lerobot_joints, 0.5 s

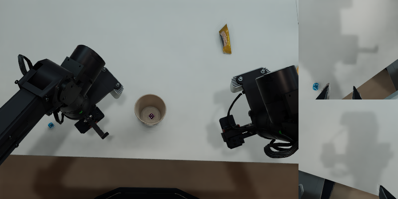R joints 21 77 74 -72 1 2, 258 -211 164, 21 7 -97, 33 -94 1, 86. L joints -30 97 83 -73 -1 19, 278 153 108, 0 -1 -100, -74 -67 1, 27. Camera 144 2 789, 24 0 -97, 1 -100 0
{"right_j1.pos": 21.5, "right_j2.pos": 76.9, "right_j3.pos": 73.9, "right_j4.pos": -72.0, "right_j5.pos": 1.4, "right_j6.pos": 1.5, "right_grip.pos": 98, "left_j1.pos": -29.7, "left_j2.pos": 97.0, "left_j3.pos": 82.9, "left_j4.pos": -73.1, "left_j5.pos": -1.2, "left_j6.pos": 18.8, "left_grip.pos": 30}

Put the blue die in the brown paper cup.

{"right_j1.pos": 21.5, "right_j2.pos": 76.9, "right_j3.pos": 73.9, "right_j4.pos": -72.0, "right_j5.pos": 1.4, "right_j6.pos": 1.5, "right_grip.pos": 100, "left_j1.pos": -18.3, "left_j2.pos": 90.8, "left_j3.pos": 73.0, "left_j4.pos": -69.5, "left_j5.pos": -0.9, "left_j6.pos": 31.4, "left_grip.pos": 31}
